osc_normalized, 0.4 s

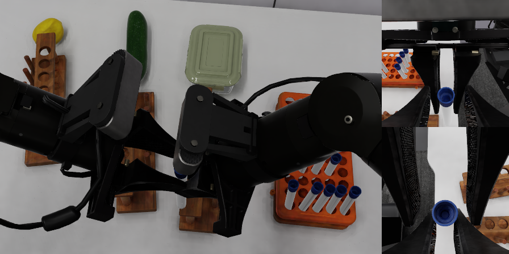R 203 -4 266, -1 61 -79, 100 -1 -3, 12. L 203 11 302, 0 -84 -55, -100 0 1, 29. Camera 11 -25 739, 49 5 -87, 9 -100 0

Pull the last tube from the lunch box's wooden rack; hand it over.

[0.165, -0.300, -0.004, -0.007, 0.001, -0.107, 1.00, 0.096, 0.080, -0.093, 0.097, 0.017, 0.259, 0.39]
